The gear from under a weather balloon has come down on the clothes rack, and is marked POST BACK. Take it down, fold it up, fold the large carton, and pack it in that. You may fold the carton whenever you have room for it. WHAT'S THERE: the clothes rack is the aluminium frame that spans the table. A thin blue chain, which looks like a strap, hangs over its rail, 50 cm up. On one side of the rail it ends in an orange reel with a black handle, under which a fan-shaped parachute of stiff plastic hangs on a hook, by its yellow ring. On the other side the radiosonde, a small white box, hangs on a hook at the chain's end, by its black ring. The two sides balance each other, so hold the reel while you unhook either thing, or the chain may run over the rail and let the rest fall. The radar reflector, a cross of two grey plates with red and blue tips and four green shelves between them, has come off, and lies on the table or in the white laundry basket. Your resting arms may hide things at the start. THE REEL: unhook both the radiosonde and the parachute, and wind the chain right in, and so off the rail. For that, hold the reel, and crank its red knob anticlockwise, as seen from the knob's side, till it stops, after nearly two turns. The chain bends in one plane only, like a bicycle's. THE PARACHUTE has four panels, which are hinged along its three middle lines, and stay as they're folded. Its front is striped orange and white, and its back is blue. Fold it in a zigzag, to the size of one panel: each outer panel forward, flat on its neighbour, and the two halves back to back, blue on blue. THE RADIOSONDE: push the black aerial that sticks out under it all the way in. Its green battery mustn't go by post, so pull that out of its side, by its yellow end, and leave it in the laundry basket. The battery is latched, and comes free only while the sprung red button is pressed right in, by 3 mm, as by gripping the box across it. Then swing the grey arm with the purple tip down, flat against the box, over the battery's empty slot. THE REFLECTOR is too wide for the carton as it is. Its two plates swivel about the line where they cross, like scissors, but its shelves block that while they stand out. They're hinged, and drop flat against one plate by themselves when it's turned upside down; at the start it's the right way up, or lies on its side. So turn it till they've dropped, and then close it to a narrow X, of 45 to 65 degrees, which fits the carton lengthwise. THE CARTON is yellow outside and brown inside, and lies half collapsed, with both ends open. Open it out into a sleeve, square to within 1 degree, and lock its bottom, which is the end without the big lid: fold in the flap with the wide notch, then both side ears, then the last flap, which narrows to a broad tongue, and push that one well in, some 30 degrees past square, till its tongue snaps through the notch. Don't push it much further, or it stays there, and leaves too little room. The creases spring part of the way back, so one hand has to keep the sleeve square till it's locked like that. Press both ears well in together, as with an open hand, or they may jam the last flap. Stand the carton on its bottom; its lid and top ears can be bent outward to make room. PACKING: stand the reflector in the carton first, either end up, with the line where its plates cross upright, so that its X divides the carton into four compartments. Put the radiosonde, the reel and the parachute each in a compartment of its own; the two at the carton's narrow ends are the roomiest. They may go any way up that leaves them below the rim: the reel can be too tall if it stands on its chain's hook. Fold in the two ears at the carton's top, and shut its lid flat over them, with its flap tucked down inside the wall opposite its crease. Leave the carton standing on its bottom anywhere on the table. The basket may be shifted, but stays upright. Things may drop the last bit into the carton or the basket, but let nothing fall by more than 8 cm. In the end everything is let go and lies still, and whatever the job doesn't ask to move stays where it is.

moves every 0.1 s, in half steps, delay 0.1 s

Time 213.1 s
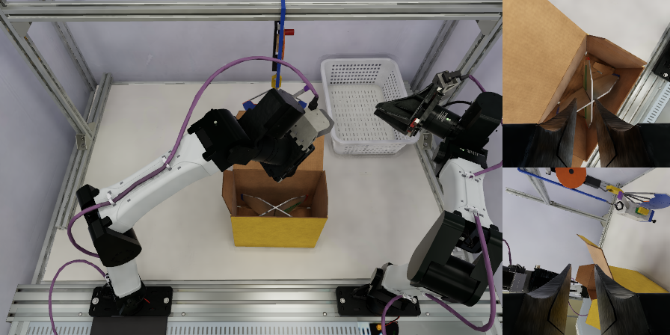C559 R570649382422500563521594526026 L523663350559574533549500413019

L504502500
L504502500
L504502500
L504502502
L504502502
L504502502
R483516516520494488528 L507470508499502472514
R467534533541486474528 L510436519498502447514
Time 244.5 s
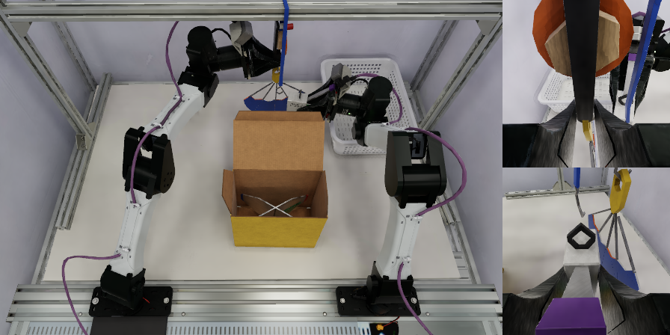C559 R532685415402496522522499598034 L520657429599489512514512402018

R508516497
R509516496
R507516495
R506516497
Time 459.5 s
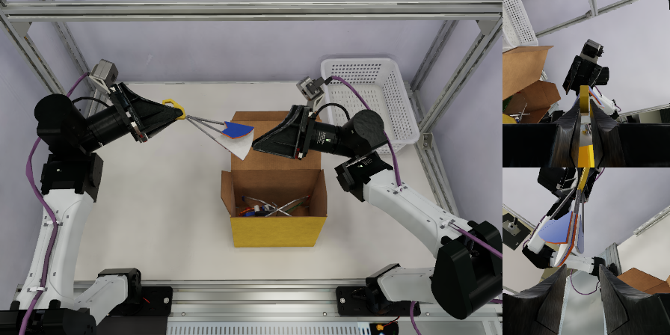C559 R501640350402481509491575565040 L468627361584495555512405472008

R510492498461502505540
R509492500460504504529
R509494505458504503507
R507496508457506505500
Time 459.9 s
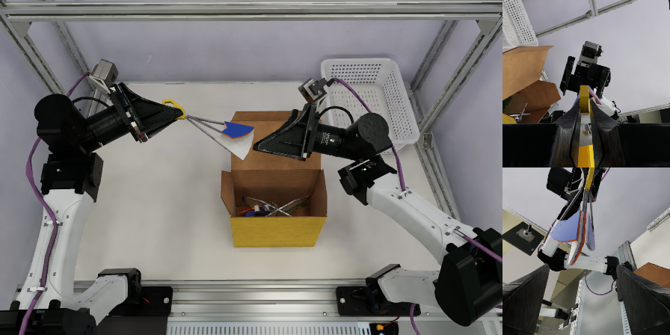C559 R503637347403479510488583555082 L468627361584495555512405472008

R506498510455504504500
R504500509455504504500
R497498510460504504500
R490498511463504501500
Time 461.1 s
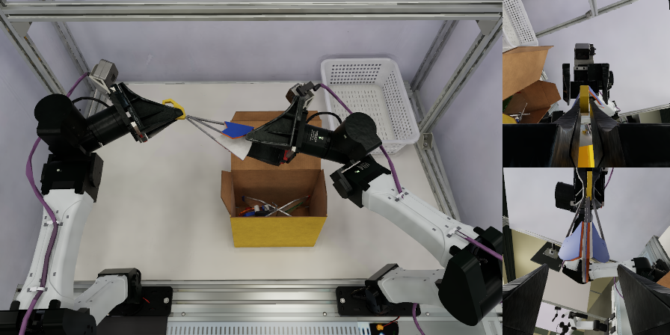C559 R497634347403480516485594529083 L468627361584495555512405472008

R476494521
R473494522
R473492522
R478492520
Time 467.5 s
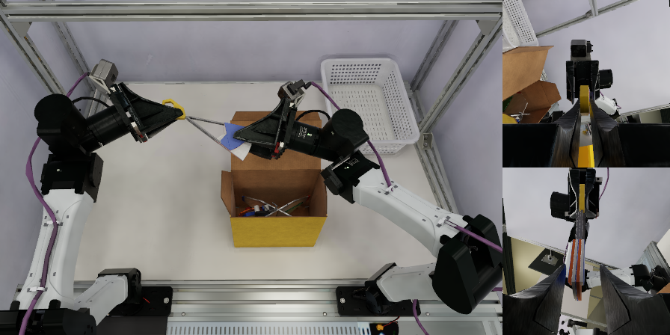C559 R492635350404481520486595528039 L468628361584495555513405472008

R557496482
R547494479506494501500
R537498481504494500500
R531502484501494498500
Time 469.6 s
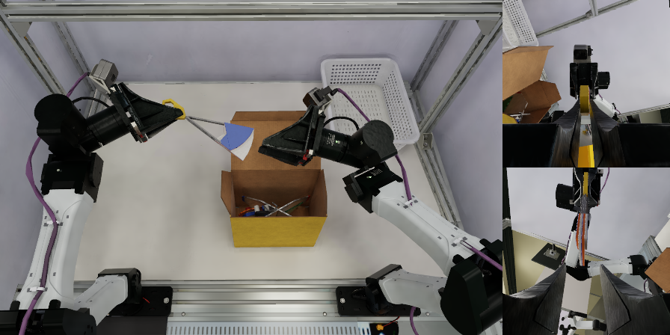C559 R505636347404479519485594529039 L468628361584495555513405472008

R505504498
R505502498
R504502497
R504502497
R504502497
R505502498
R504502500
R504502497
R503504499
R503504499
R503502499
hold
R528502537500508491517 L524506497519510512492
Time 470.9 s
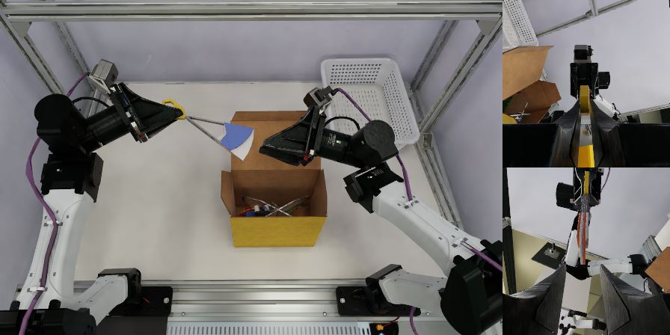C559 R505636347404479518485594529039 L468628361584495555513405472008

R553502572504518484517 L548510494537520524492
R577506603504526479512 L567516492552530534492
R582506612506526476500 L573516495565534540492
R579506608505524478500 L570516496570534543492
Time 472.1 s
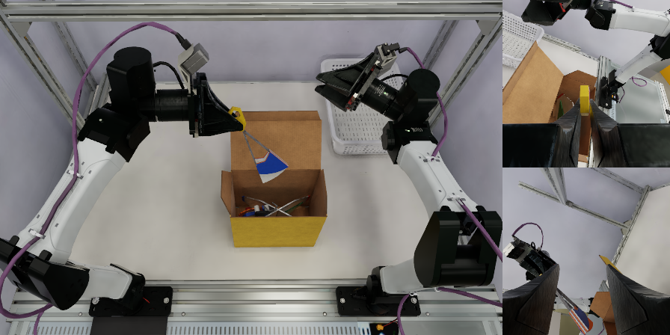C559 R537639392420490559513593534056 L499632357598514511516463408008

R536588604501550494500 L556556493560532545492
R533614589495550493500 L543572495546526542492
R527628579488548492500 L533584497533518540492
R521634563487546491500 L513568500519510528492
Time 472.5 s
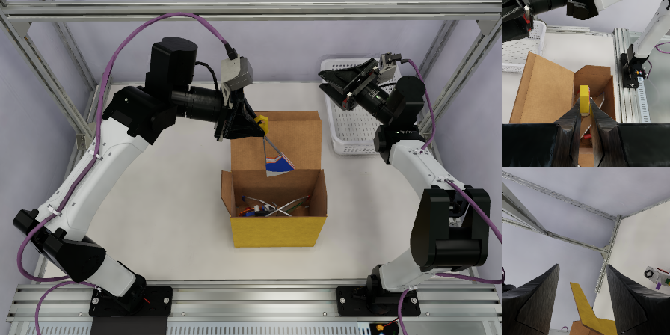C559 R542653406435494576522594526056 L509637355595531502505491401008

R521632556487546491500 L504544502513506518492
R516588538493534492500 L496518503509504509492
R513544527499522493500 L497506501507504504492
R510504516507512495500 L498502499504506502492
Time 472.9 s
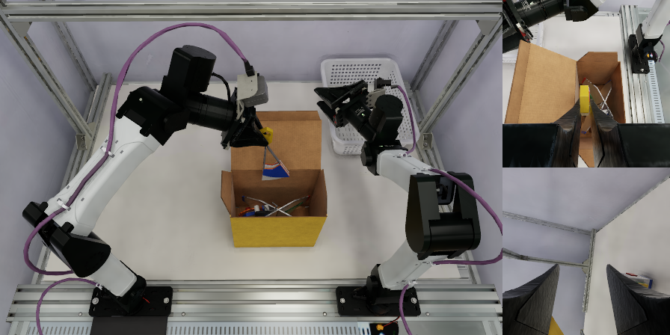C559 R544673412450505587528595511056 L511644355592540502503497400008

R503488511512506495500 L499500497502506501492
R499492506509502496500
R497496505506502497500
R495498504
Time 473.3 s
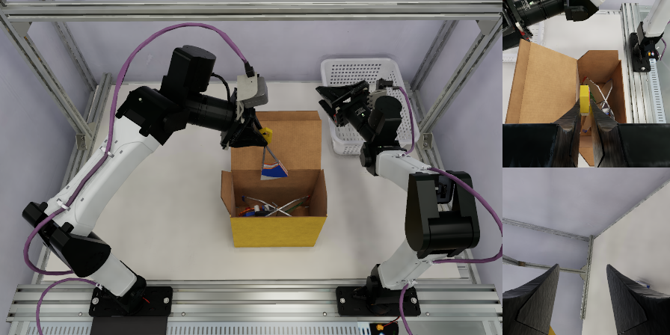C559 R545673414454503589529595512056 L510644355591540502503498400008

R495500504
R495502502
R495502502
R495502502 L502498496
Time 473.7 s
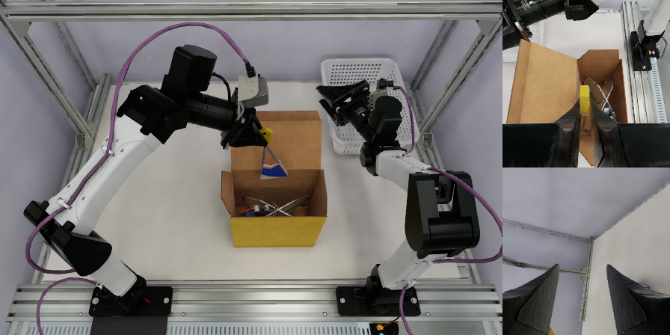C559 R545673414454503589529595512056 L510645356591541502502499400008

R495502502 L502498496
R495502502 L501496498
R495502502
R493502501
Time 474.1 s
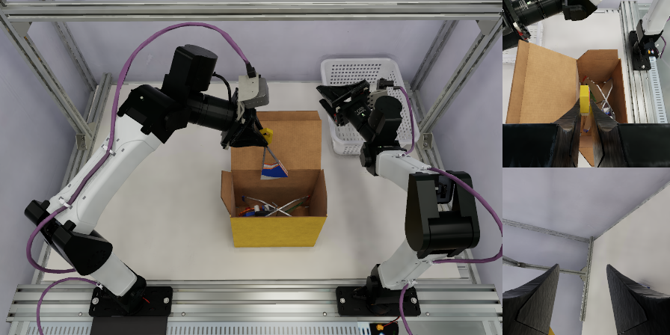C559 R545672414454503589529595512056 L511644355591541501501499400008

R495502502
R495502502
R495502502
R495502502
R495504502
R495504502
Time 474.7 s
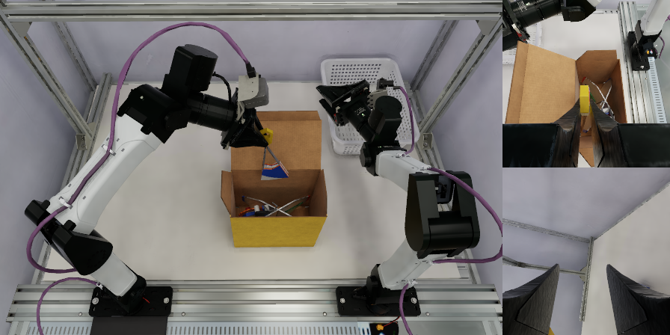C559 R545672414454502589529595513056 L511644355591541500500499400008

R495504502
R496504503
R496504503
R496504503
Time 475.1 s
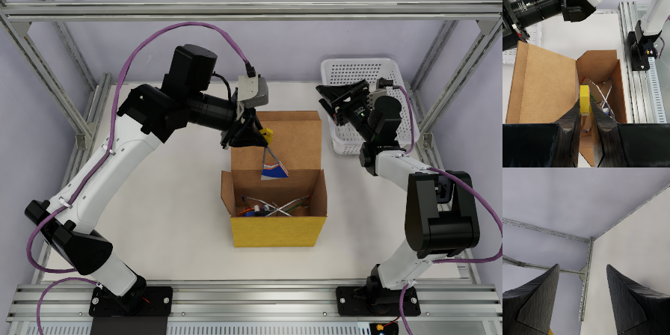C559 R545672414454502589530594513056 L511644355591541500501499400008

R497504501
hold
R497504501 L511522501502500505492
R499504502 L520546501501500512492
R499504502 L529568501500498518492
R499504502 L532588503501498523492
L531598505502498526492
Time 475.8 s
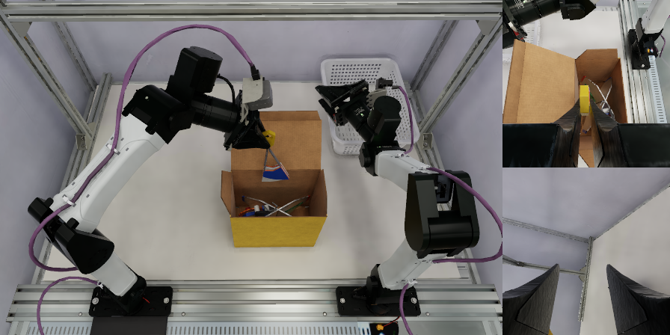C559 R545672414454502589530594513056 L512648355590543499500498400008

L527600509504496527492
L522596509506496523492
L520596508507496522492
L519596507508496520492
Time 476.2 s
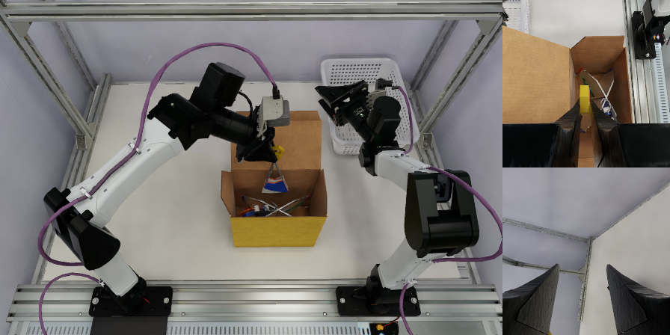C559 R545673414454502589530594513056 L516660354585553498500496400008

L520594510506496519492
L520592510507498517492
L518586509508498515492
L512570506507498513492
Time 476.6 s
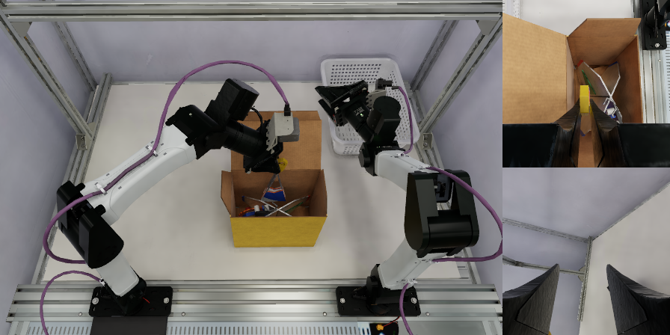C559 R545673414454502589531594513056 L519672354580559498501495400008

L509560505508498511492
L507550504508498506492
L506550501508500506492
L504546500505500507492
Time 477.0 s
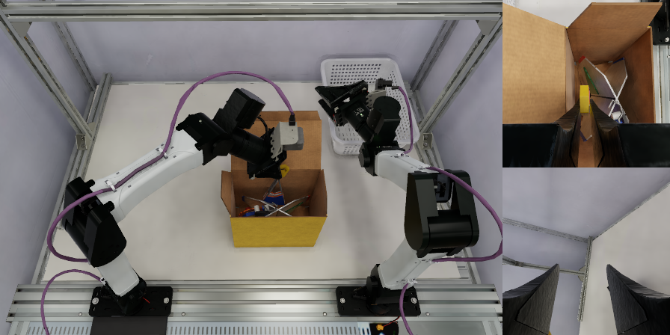C559 R545673414454502589531594513056 L520679355578562499501496400008

L504538500506500505492
L504534500507500504492
L504540497506500505492
L502540496506500505492
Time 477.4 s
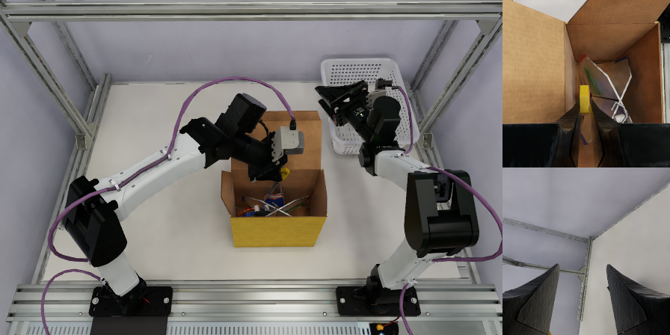C559 R545673414454502589531594513056 L520683355578563499502497400008

L503536495506500505492
L502530496504500505492
L500524496504500505492
L499520497505500503492
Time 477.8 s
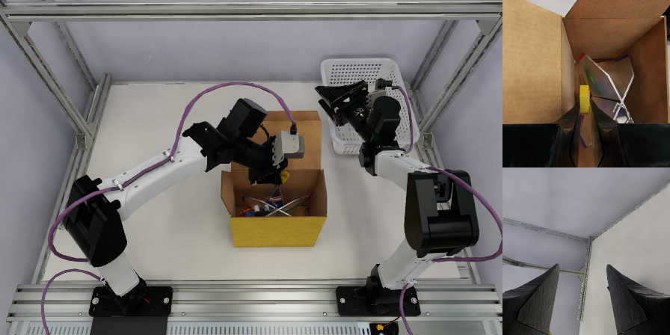C559 R545673414454502589531594513056 L520685355578563499501497400008

L499520497504500505492
L498520495504500505492
L498518495504500505492
L498518495504500505492
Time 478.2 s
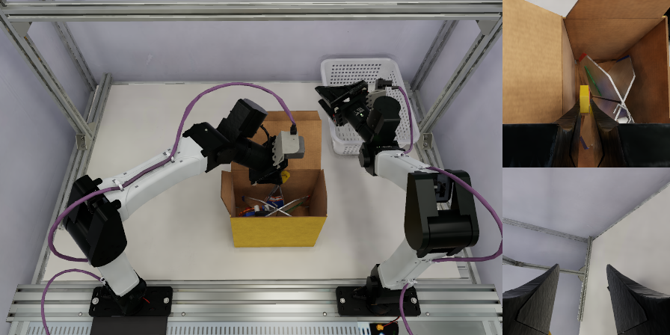C559 R545673414454502589531594513056 L521686355578563499501497400008

L498518495504500505492
L498518495504500505492
L498518495504500505492
L498514495
L498506499
hold
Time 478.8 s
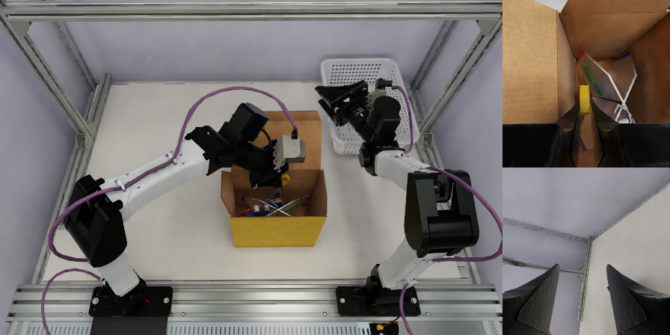C559 R545673414454502589531594513056 L521688354577564500501498400008

L497496501
L498494499
L498494499
L498494499
L498494499
L498494499
L498494499
L498494499
L498492499
L498494499
L499492497
L499494497
L501492498500500500514
L500492500500500500511
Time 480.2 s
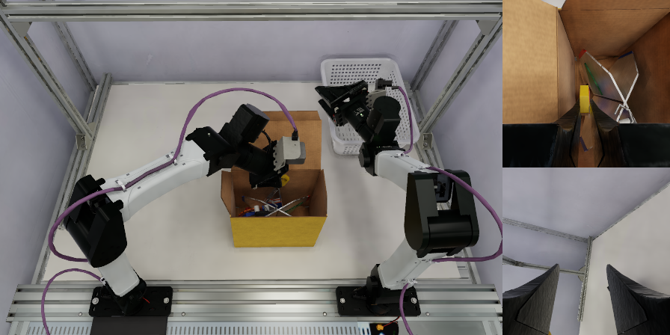C559 R545673414454502589531594513056 L520689355576565500501499400008

L500492500501500498510
L500492500
L500494500
L500496500
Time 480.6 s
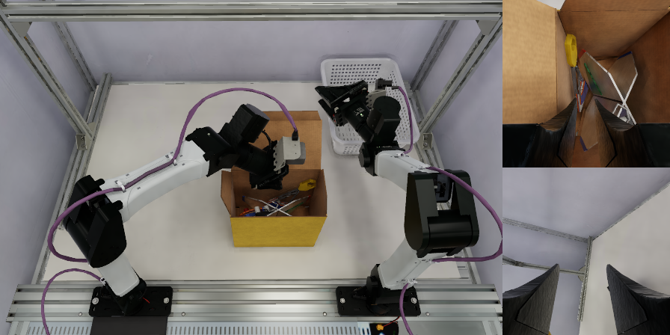C559 R545673414454502589531594513056 L521689354576564500501499400019

L498496499
L499496497
L499496497
L499496497
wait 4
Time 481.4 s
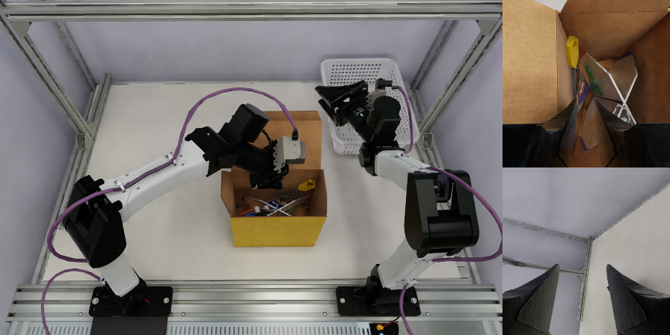C559 R545673414454502589531594513056 L521688354577564501501500400019

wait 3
L491490500
L482480500
L476464499
L472448501
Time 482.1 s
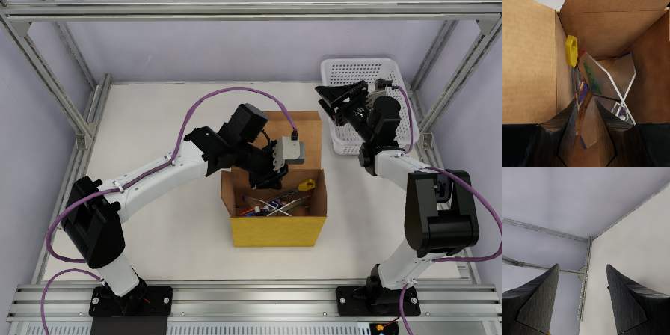C559 R545673414454502589531594513056 L520688354576565500501499400019

L473412504500500500500
L476384503
L477364501
L472366497495502502500
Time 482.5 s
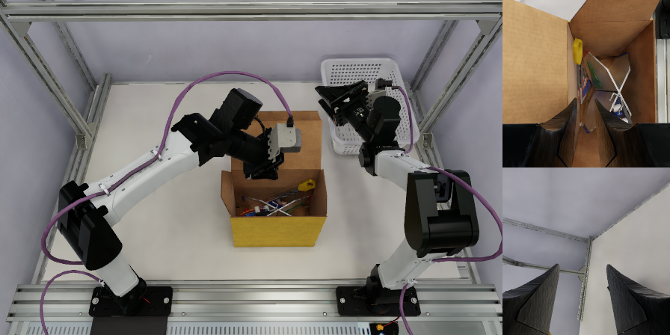C559 R545673414454502589531594513056 L517673355578563503502503400019

L449410507488494501500
L429462520482488500500
L398510528472480485500
L380512528471474465500
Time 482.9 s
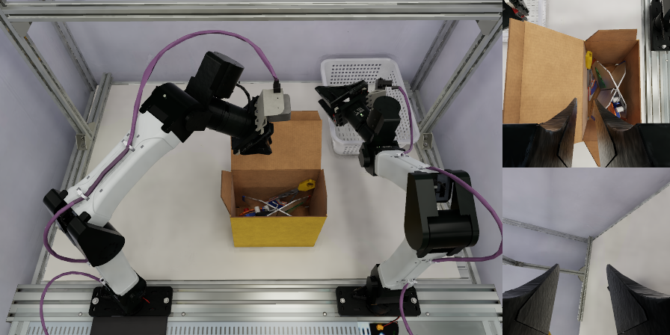C559 R545673414454502589531594513056 L511655359581559508506505400019

L376508526474474441500
L392488534483476424500
L419500557481482423500
L436524575476488429500
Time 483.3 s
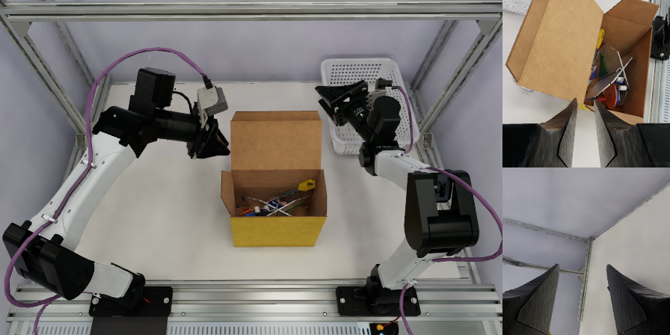C559 R545673414454502589531594513056 L487661363589542519526487404019

L458552589467498442500
L468574592461504453500
L485588594467512465500
L492600590474514473500
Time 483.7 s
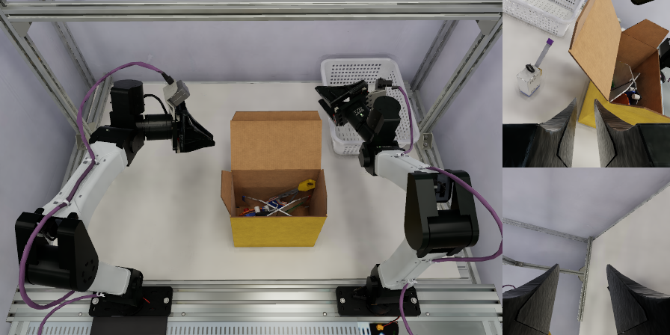C559 R545673414454502589531594513056 L479671376595521522528466410019

L500606588491516482500
L503610585505518487500
L504614583525518491500
L504614588542518493500
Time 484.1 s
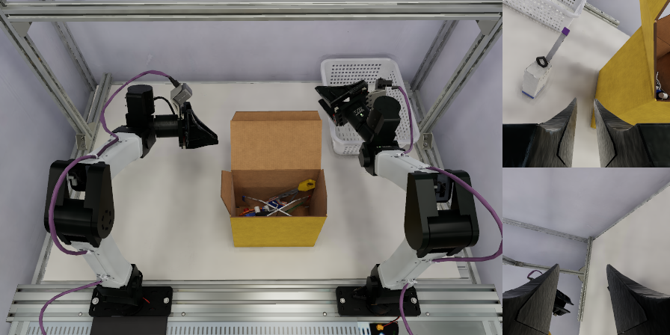C559 R545673414454502589531594513056 L479689389598514515519456412019

L505608590563516496500
L506606593578516498500
L512614576572512499500
L520622562564510499500
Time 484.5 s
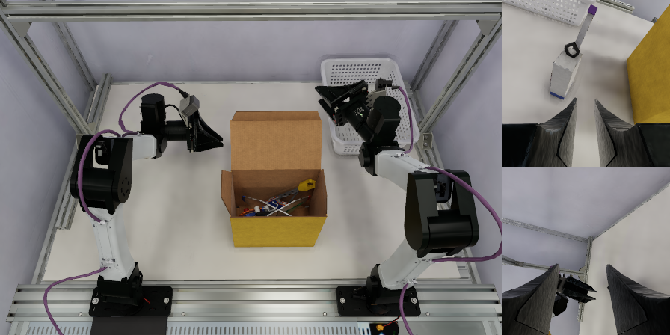C559 R545673414454502589531594513056 L480708401599510511513475404019

L517588536543508500500
L512548524530506500500
L508508515521504499500
L505494516517504498500
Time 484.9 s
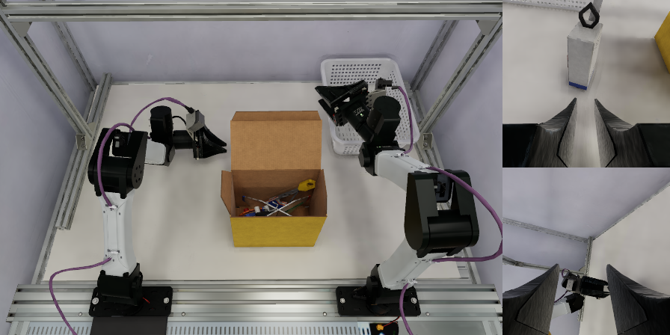C559 R545673414454502589531594513056 L482721405599509510511493401019

L503500511508502497500
L503504506
L502510505
L504514502
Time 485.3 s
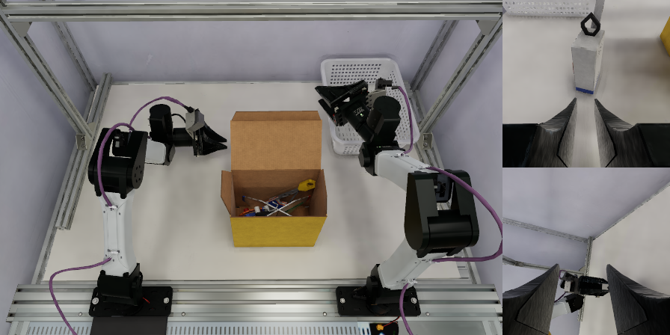C559 R545673414454502589531594513056 L482719407599507510510501401019

L502516501493502501500
L502518501493502501500
L502518501491502500500
L502516501493502501500
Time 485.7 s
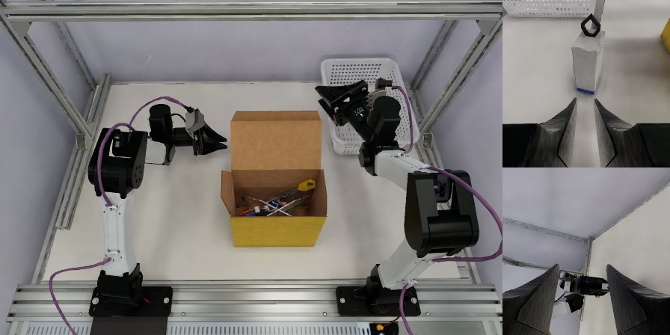C559 R545673414454502589531594513056 L482719407599507510510501401019

L502516501493502501500
L502516501493502501500
L502514501494502499500
L504514502494502499500
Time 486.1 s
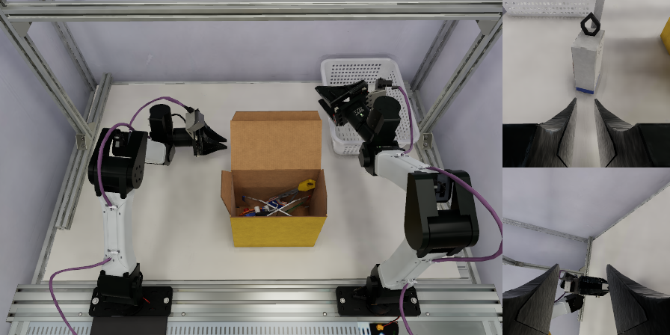C559 R545673414454502589531594513056 L482719407599507510510501401019

L504514502494502499500
L502514501493502501500
L502516501493502501500
L502516501493502501500
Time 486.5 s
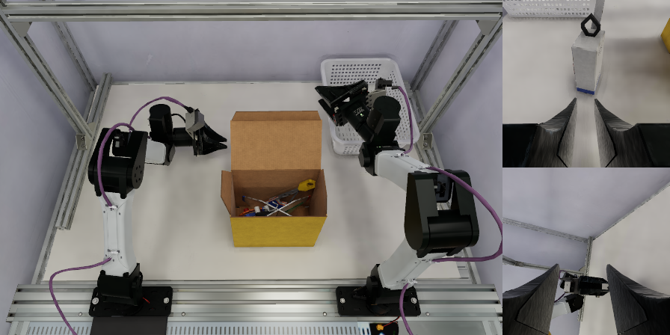C559 R545673414454502589531594513056 L482719407599507510510502401019

L502514501494502499500
L504512502494502499500
L504512502494502499500
L504514502494502499500
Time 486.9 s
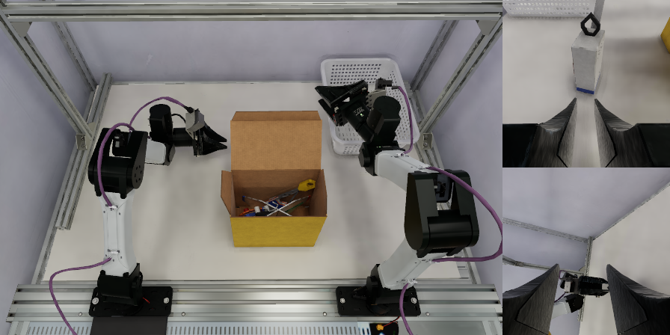C559 R545673414454502589531594513056 L482719407599507510510502401019

L502514501493502501500
L502514501493502501540
L502514501491502500540
L502514501493502501540
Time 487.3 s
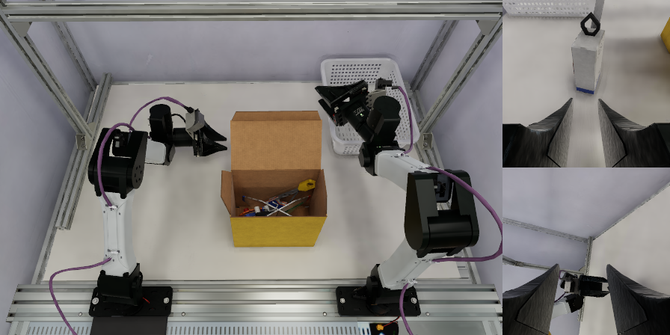C559 R545673414454502589531594513056 L482720407599507510510501401043

L504512502494502499513
L504512502494502499509
L504512502494502499500
L504512502494502499500
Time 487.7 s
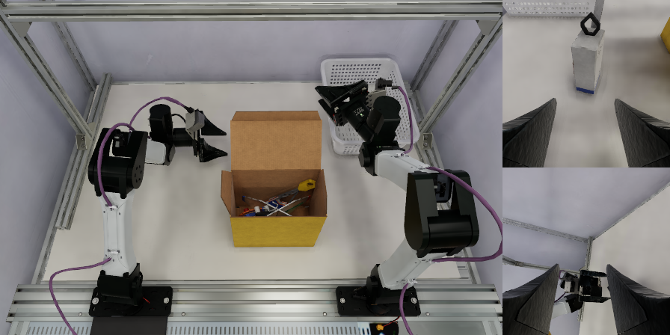C559 R545673414454502589531594513056 L482719407599507510510502401069

L502514501493502501500
L502514501493502501500
L502514501491502500500
L502512501494502499500
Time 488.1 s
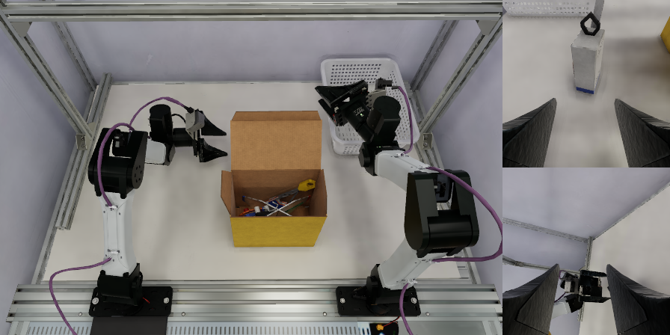C559 R545673414454502589531594513056 L482720407599507510510501401069

L504512502494502499500
L504512502494502499500
L504512502494502499500
L502514501494502499500
